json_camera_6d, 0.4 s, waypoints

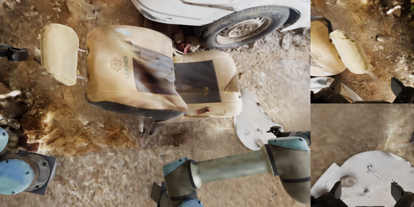R 720 217 1402, -27 14 95, -37 -93 3, 87. L -430 -165 659, -9 -27 96, -95 -26 -16, 88. Camera 1481, 20 -22 -95
{"right": {"position": [0.720, 0.217, 1.402], "rotation": [-0.888, 0.347, -0.301, -0.374, -0.927, 0.035], "gripper": 0.087}, "left": {"position": [-0.430, -0.165, 0.659], "rotation": [-0.292, 0.927, 0.238, -0.952, -0.258, -0.163], "gripper": 0.088}}

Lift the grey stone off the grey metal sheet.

{"right": {"position": [0.770, 0.262, 1.543], "rotation": [-0.917, 0.270, -0.293, -0.315, -0.942, 0.116], "gripper": 0.087}, "left": {"position": [-0.430, -0.165, 0.659], "rotation": [-0.292, 0.927, 0.238, -0.952, -0.258, -0.163], "gripper": 0.088}}
